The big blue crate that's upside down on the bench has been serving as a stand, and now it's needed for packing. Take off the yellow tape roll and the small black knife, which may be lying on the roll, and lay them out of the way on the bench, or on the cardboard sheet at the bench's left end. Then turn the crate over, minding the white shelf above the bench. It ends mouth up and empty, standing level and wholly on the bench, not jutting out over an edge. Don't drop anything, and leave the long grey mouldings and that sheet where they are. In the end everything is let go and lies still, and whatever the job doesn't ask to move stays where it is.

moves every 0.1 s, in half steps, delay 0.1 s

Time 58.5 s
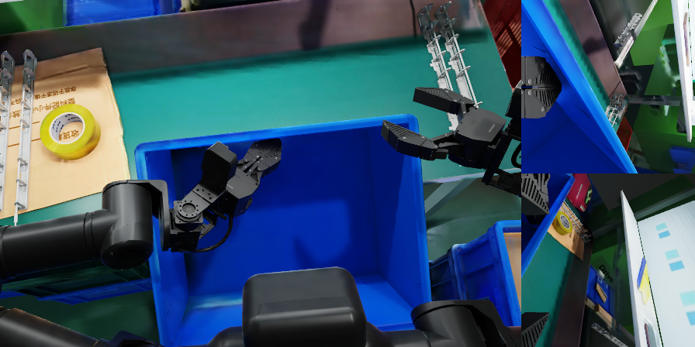C569 R551674349422531554562532572108e645693260 L506702344551544574582500443000e388673270

L489498553498490500500
L489500557498490502500
L488502559498490502500
L488504559498488502500
L487508557498488502500
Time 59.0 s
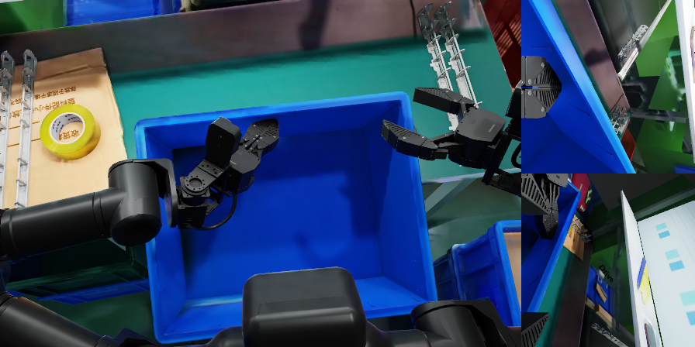C569 R551674349422531554562532572108e645693260 L504704355545548576586500449000e392671276

L487510557498490500500
L487512557498490500500
L489514553498488500500
L490516549498490502500
L490518545498492502500
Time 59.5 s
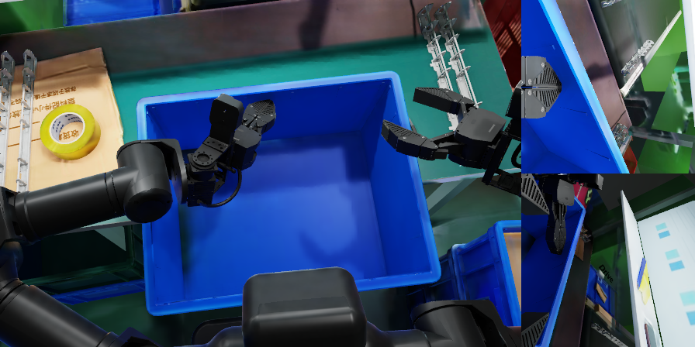C569 R551674349422531554562532572108e645693260 L501708368537550578590500457000e396671282

L490518543498492502500
L490510549500492500500
L489502557502492498500
L481498572504490499500
L478496580504488499500
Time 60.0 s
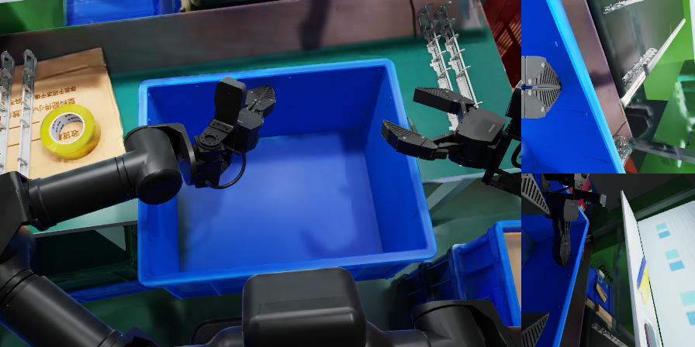C569 R551674349422531554562532572108e645693260 L501712378534551579592500461000e400671287

L500500500500500500500
L500500500
L515502496
L502496502
L503498492
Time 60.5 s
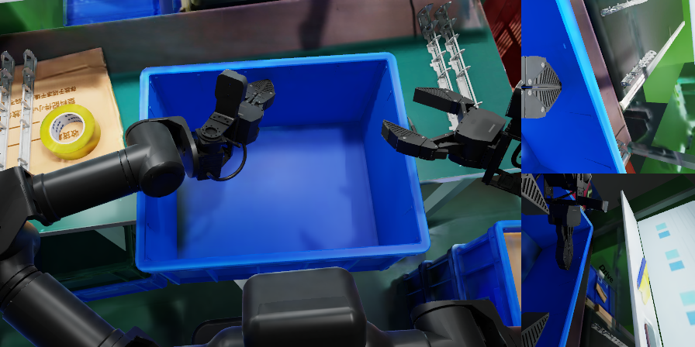C569 R551674349422531554562532572108e645693260 L500712381533551579592501461000e402672288

L503500494
hold
hold
hold
hold
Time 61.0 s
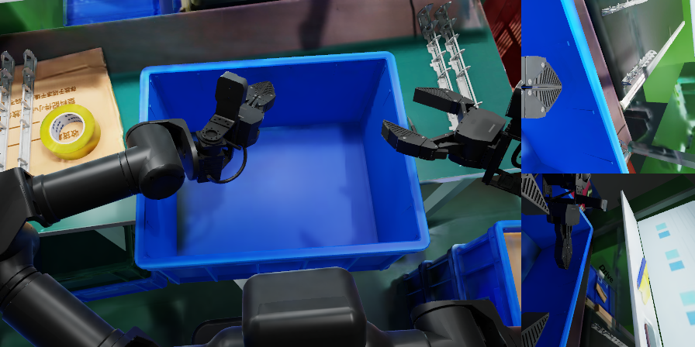C569 R551674349422531554562532572108e645693260 L501712380533551579592501461000e401672288

hold
L499498506
L498498512500498498500
L495498522502496498500
L494500528
L491500537502496500500
L486500547502494500500
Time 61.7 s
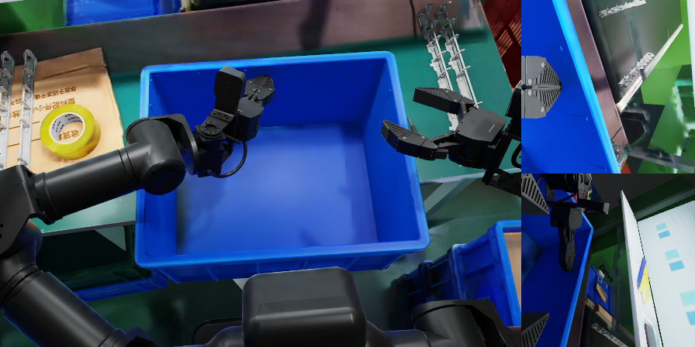C569 R551674349422531554562532572108e645693260 L500712384533550580593500463000e403672289

L479500558504492501500
L474500565504490501500
L473500567504488499500
L471500567504488499500
L474500563504490499500
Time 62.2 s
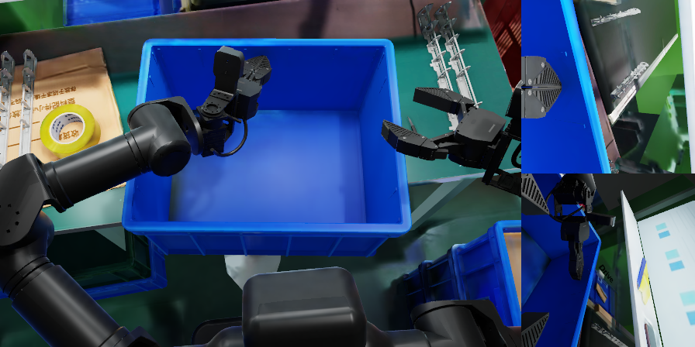C569 R551674349422531554562532572108e645693260 L498712397529548583595500467000e407673293

L474500563504490501500
L500500500500500500500
L500500500500500500500
L501500494
L501500494
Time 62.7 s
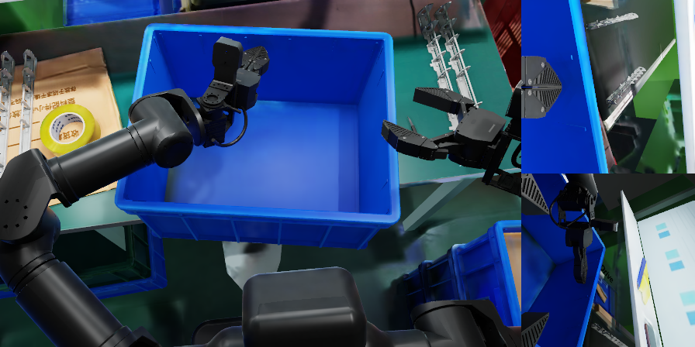C569 R551674349422531554562532572108e645693260 L497712401527547584595500469000e408673295

L502500496
hold
hold
R504510502497512496460 L494474483500500500540
R507518505493522489460 L490450466500500500540
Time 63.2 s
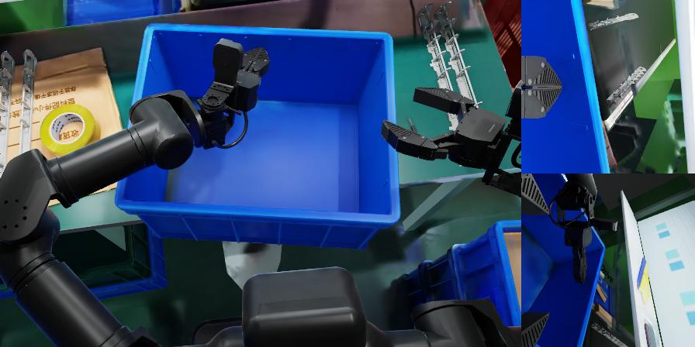C569 R551674350423531556564531570106e645693260 L497711400527547584595500469003e408673294

R502518500493518489460 L492444469502500500540
R504518502494518487473 L490448465502500500534
R505522505492520487488 L485448458500500500522
R502520502493518489495 L487446462500500500512
R504520502493518489500 L481456457
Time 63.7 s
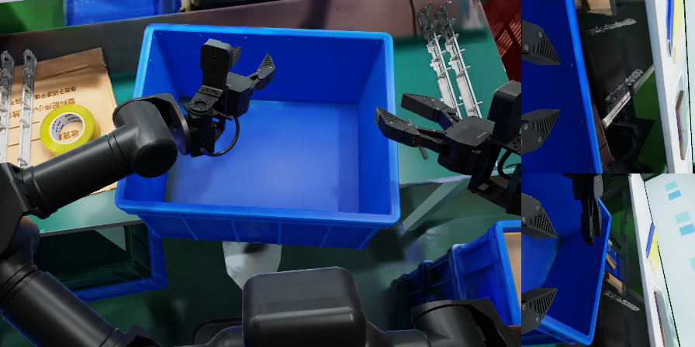C569 R553679351439543567579528554062e645688261 L493699391526548584595499470057e402668288

R504520501492520487500 L470466448498498502500
R504520501492518487500 L467470445496496501500
R502522502493518489500 L467474445496494501500
R503522504493520489500 L463482443496494501500
R502524500492518487500 L461486443496496501500
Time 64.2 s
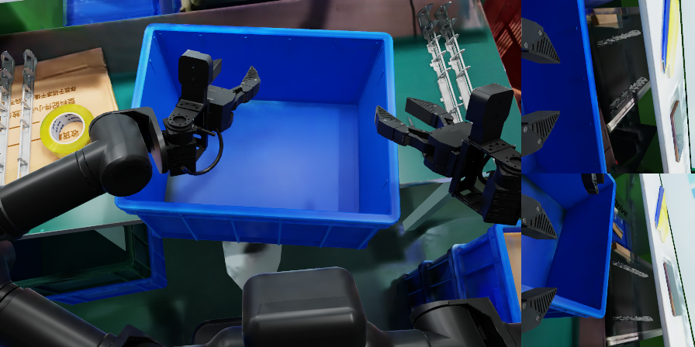C569 R556683352458552574591522536061e645682264 L484692378523551583597499474059e395665278

R500516500495510491500 L476490465
R502516500495510493500 L476490465496496501500
R508522503493518491500 L466492449494494501500
R504524502492518487500 L459482444496494501500
R498518500493510491500 L476490465
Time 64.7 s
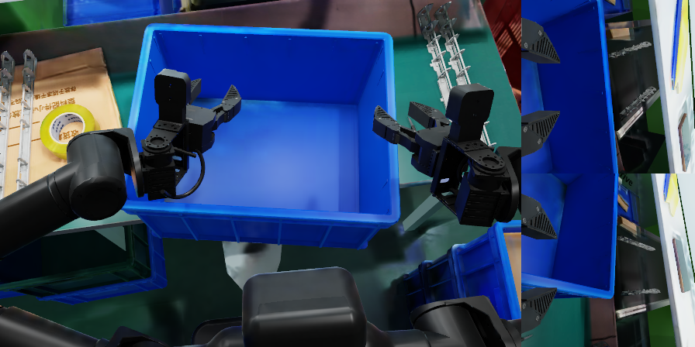C569 R558686353474559576597515521061e644674268 L476691366518556581598498479059e389666269

R500518500495512493500 L476488465498496502500
R506522503493518491500 L464492449494494501500
R504526501492518487500 L459484444496494501500
R502518500495510491500 L476488467
R501520504495510493500 L472490468498496502500
